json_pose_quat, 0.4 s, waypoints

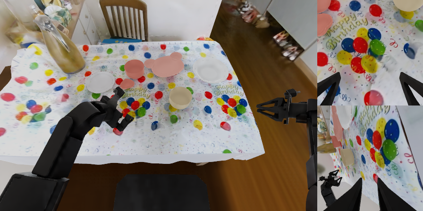R 512 -404 89, 40 71 -58, -29 -50 -81, 25. L 494 172 80, 46 -39 -79, -65 -76 0, 99. Base. Camera 219 23 605, 51 0 -86, 1 -100 0
{"right": {"position": [0.512, -0.404, 0.089], "rotation": [0.443, -0.859, 0.230, -0.116], "gripper": 0.025}, "left": {"position": [0.494, 0.172, 0.080], "rotation": [0.111, 0.889, -0.326, 0.301], "gripper": 0.099}, "base": [0.000, 0.000, 0.000]}

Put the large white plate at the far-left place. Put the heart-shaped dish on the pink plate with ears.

{"right": {"position": [0.511, -0.404, 0.088], "rotation": [0.445, -0.858, 0.230, -0.114]}, "left": {"rotation": [0.113, 0.891, -0.322, 0.300]}, "base": [0.019, 0.003, 0.000]}
